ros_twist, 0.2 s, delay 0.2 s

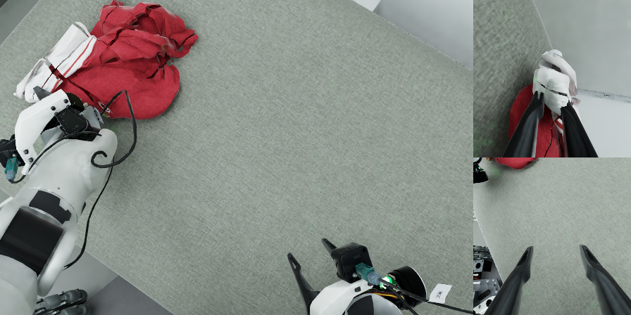R 266 -27 116, 42 72 -56, 80 -58 -14, 40. L 274 404 40, 25 85 -47, 33 38 87, 9. Camera 159 12 812, 22 13 -97, 51 -86 0

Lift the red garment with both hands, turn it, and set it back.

right_twist: {linear: {x: 0.000, y: 0.000, z: 0.000}, angular: {x: 0.00, y: 0.00, z: 0.00}}
right_gripper: {position: 0.041}
left_twist: {linear: {x: 0.000, y: 0.000, z: 0.000}, angular: {x: -0.02, y: -0.01, z: 0.00}}
left_gripper: {position: 0.041}
